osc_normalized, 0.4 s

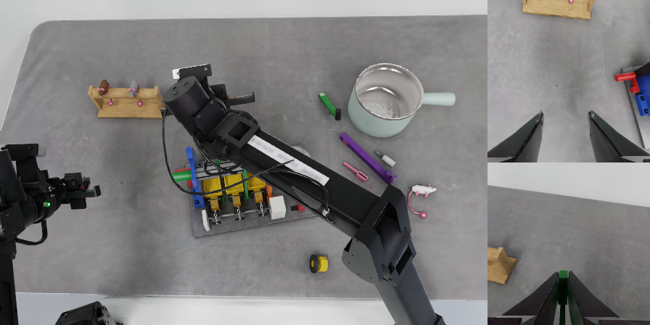R 451 105 217, 84 15 -53, 18 -98 1, 7. L 251 332 214, 59 -9 -80, 2 -99 12, 33. Camera -1 2 866, 41 4 -91, 2 -100 -3

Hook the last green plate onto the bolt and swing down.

[-0.008, -0.004, -0.059, -0.014, 0.052, 0.004, 1.00, 0.000, 0.000, 0.000, 0.000, 0.000, 0.000, 0.23]
